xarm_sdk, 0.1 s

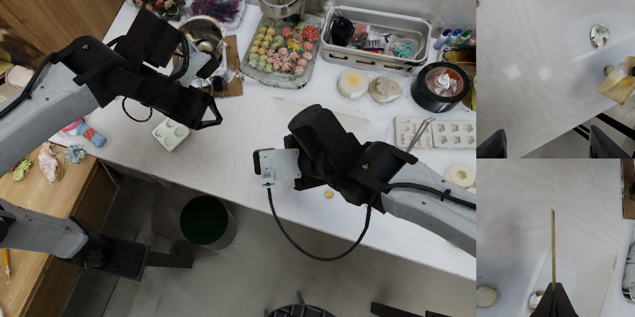R 269 24 119, 28 53 -80, 84 27 48, 1. L 305 188 186, 19 -42 -89, -39 -86 33, 58. Camera 47 -5 742, 30 19 -94, 22 -97 -12
right.set_servo_cartesian([268.6, 24.4, 119.3, 149.0, -21.7, 120.4])
right.set_gripper_position(8)
left.set_servo_cartesian([304.5, 188.4, 185.5, 159.5, -19.0, -17.3])
left.set_gripper_position(502)

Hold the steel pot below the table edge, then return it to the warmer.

right.set_servo_cartesian([270.8, 0.9, 125.9, 161.1, -25.6, 105.0])
right.set_gripper_position(0)
left.set_servo_cartesian([326.8, 198.7, 185.6, 165.9, -22.3, -6.1])
left.set_gripper_position(506)
